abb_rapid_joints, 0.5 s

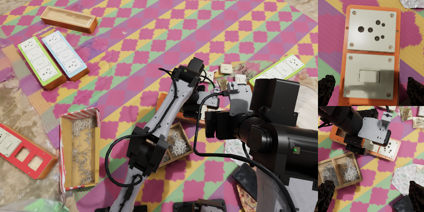R joints -14 78 98 -85 -6 -12, 275 -194 296, 44 1 -90, 0 -100 -1, 94. L joints -33 143 136 -75 29 73, 387 -189 85, -17 -46 -87, -95 30 2, 91. Camera 145 -1 764, 36 -3 -93, -7 -100 0
T_ROB_R: MoveAbsJ [-13.9,77.5,98.0,-84.7,-6.5,-12.5], vmax, fine, tool0;
T_ROB_R: g_MoveTo 94.0;
T_ROB_L: MoveAbsJ [-32.6,142.6,135.6,-75.5,28.8,72.6], vmax, fine, tool0;
T_ROB_L: g_MoveTo 90.6;

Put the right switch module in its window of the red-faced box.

T_ROB_L: MoveAbsJ [-32.6,142.7,133.3,-73.1,28.6,73.8], vmax, fine, tool0;
T_ROB_L: g_MoveTo 90.8;
